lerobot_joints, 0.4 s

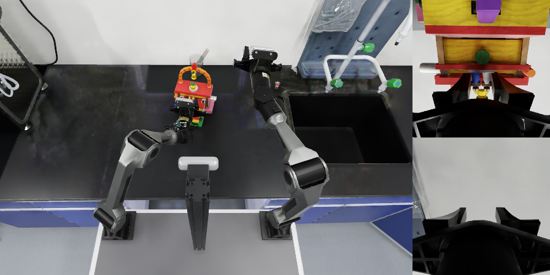R joints 18 92 -80 81 -18 -71, 503 -202 420, 100 -1 -5, 2 99 11, 49. L joints -35 133 -75 -33 -48 18, 531 31 114, 97 -19 -16, 20 98 -1, 31. Camera -199 -12 1038, 50 -2 -87, -1 -100 2
{"right_j1.pos": 18.0, "right_j2.pos": 91.8, "right_j3.pos": -80.3, "right_j4.pos": 80.5, "right_j5.pos": -18.3, "right_j6.pos": -71.2, "right_grip.pos": 57, "left_j1.pos": -35.1, "left_j2.pos": 132.9, "left_j3.pos": -74.6, "left_j4.pos": -32.9, "left_j5.pos": -47.7, "left_j6.pos": 18.4, "left_grip.pos": 36}

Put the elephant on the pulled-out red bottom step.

{"right_j1.pos": 18.0, "right_j2.pos": 91.8, "right_j3.pos": -80.3, "right_j4.pos": 80.5, "right_j5.pos": -18.3, "right_j6.pos": -71.2, "right_grip.pos": 57, "left_j1.pos": -35.0, "left_j2.pos": 132.9, "left_j3.pos": -74.5, "left_j4.pos": -33.5, "left_j5.pos": -47.5, "left_j6.pos": 18.6, "left_grip.pos": 55}
